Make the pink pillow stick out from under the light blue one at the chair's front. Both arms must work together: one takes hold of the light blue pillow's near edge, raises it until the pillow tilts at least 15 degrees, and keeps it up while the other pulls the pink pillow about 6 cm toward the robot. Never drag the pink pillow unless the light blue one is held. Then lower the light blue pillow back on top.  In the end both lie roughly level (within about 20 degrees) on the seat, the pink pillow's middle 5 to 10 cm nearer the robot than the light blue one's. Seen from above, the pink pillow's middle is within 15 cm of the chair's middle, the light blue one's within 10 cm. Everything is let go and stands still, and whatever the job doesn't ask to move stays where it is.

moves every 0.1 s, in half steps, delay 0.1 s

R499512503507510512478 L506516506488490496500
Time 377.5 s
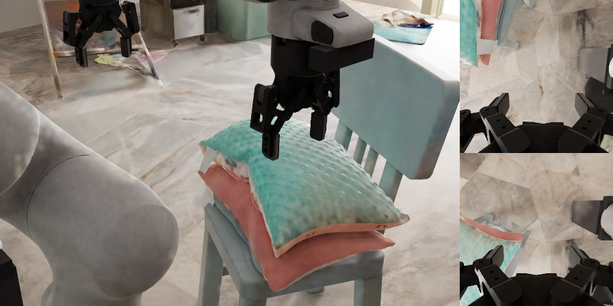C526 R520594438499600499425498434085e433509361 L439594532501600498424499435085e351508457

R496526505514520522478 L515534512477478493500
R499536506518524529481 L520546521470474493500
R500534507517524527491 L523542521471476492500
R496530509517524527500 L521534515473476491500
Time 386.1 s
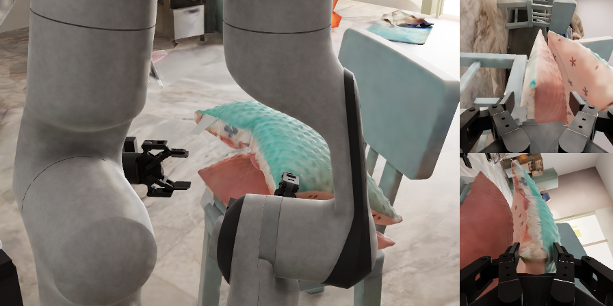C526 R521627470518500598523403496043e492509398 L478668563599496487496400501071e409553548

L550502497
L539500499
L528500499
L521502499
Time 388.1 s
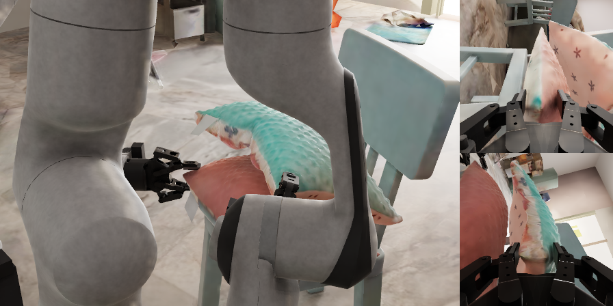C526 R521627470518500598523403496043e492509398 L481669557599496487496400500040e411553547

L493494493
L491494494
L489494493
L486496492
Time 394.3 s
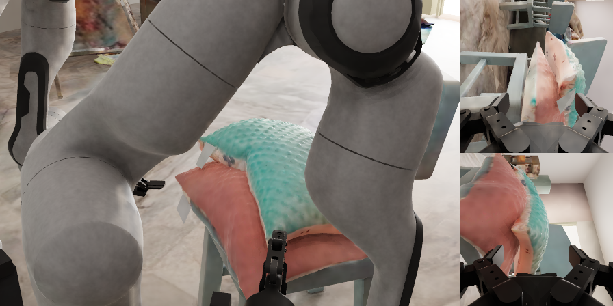C526 R517644450517488598501401488085e524535399 L462667565599497487497400501085e402552550

hold
hold
hold
hold
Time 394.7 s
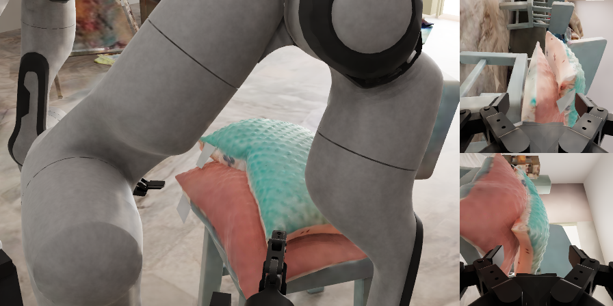C526 R517644450517489598501401488085e524535399 L462667565599497487497400501085e402552550

hold
hold
hold
hold
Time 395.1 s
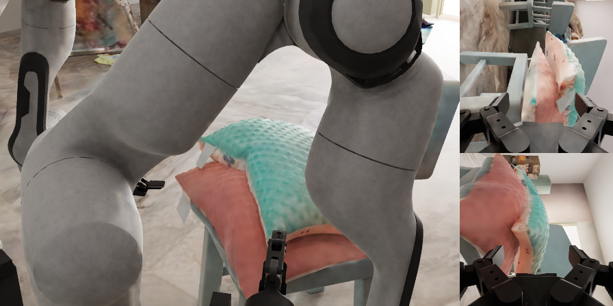C526 R517644450517489598501401488085e524535399 L462667565599497487497400501085e402552550

done
